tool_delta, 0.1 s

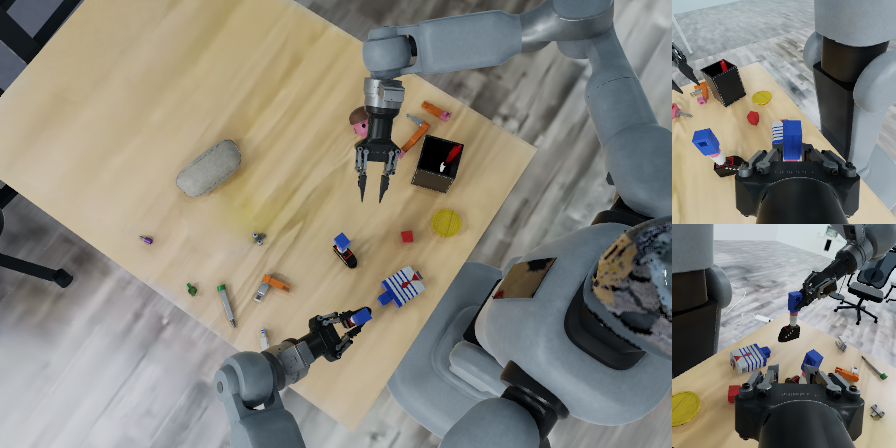R 58 1168 324, -10 50 -86, -99 -17 2, 35. L 32 1193 77, 67 61 42, 47 9 -88, 24. Camera 1356, -1 97 22, 100 1 0

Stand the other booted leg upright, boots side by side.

R545498483498489485499 L556461500494493518476
